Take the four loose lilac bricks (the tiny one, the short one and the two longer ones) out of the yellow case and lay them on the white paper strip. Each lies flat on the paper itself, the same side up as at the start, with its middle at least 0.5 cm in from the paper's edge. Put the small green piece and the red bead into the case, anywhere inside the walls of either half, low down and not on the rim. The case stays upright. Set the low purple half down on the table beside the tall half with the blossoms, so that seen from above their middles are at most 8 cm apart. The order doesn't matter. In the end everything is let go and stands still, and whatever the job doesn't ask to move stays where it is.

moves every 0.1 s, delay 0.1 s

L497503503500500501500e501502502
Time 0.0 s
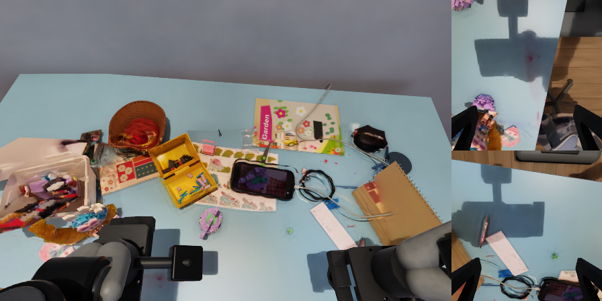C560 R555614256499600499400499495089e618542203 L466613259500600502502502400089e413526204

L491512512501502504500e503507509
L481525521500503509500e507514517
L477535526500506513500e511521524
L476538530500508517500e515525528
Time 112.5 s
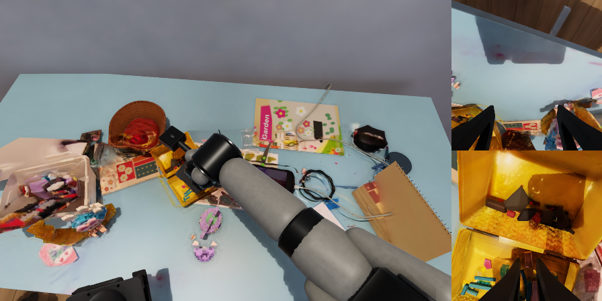C560 R481645317469592525562499579015e539563243 L458625254491594533404500473058e417513197

R498503501
R498503501
R499502500
hold
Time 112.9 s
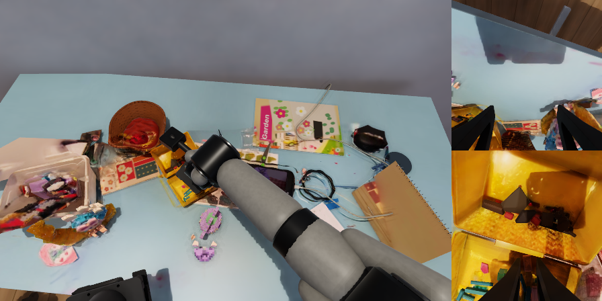C560 R481646317469592525562499579015e538562243 L458625254491594533404500473058e417513197

R500500500500500501491
R500500500500500501491
hold
hold
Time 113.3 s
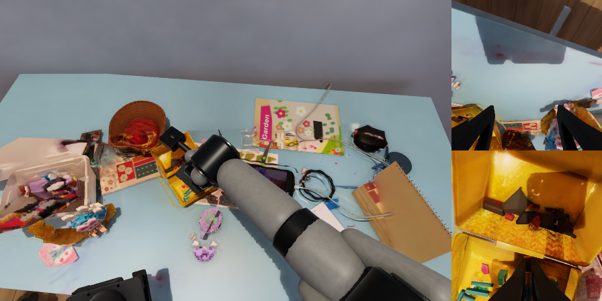C560 R481646317468591526562499579005e538562243 L458625254491594533404500473058e417513197

hold
hold
R500500500500500500506
hold
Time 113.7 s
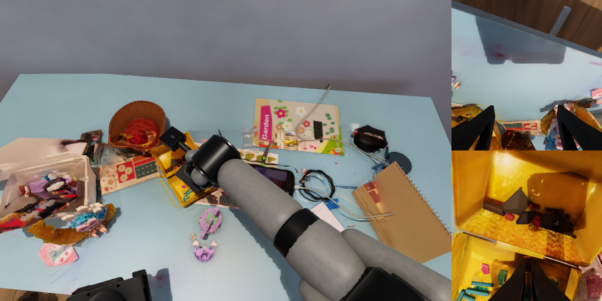C560 R481646317468591526562500578005e538562243 L458625254491594533404500473058e417513197

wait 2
R500496499
R500493499
R503490498
R507488498
R507487499
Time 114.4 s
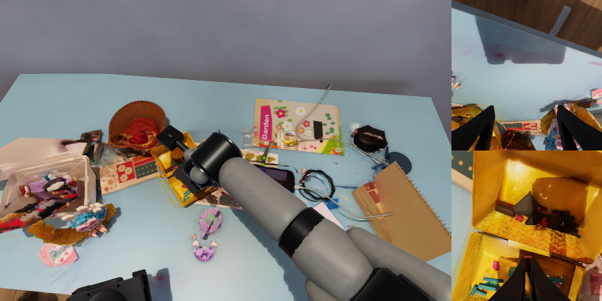C560 R479643316466591524562502579005e541563243 L458625254491594533404500473058e417513197

R508486500
R506485500
R505485500
R505486500
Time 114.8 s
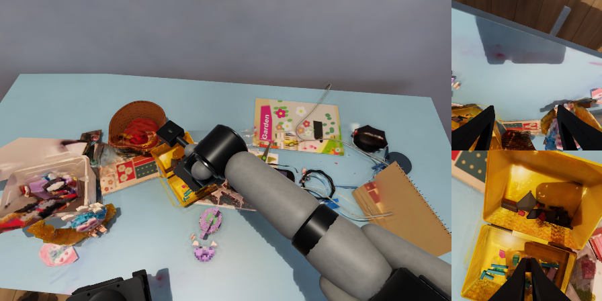C560 R480637315466591524562502579005e545564243 L458625254491594533404500473058e417513197

R505489500
R505495501
R504499501
R504500501
